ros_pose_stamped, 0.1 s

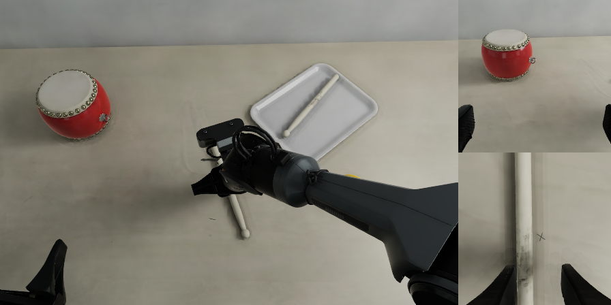R 334 -3 39, 31 8 -95, 31 -95 2, 37. L 174 287 177, 96 -8 -28, -7 -100 3, 100. Camera 81 7 620, 47 0 -88, 0 -100 0
right_pose: {position: {x: 0.3343, y: -0.0027, z: 0.0395}, orientation: {x: -0.974, y: -0.159, z: -0.161, w: 0.014}}
right_gripper: {position: 0.0367}
left_pose: {position: {x: 0.1739, y: 0.2875, z: 0.1771}, orientation: {x: 0.799, y: -0.021, z: 0.600, w: 0.033}}
left_gripper: {position: 0.1000}

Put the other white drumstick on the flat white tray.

right_pose: {position: {x: 0.3298, y: -0.0002, z: 0.0363}, orientation: {x: -0.975, y: -0.160, z: -0.155, w: 0.017}}
right_gripper: {position: 0.0378}
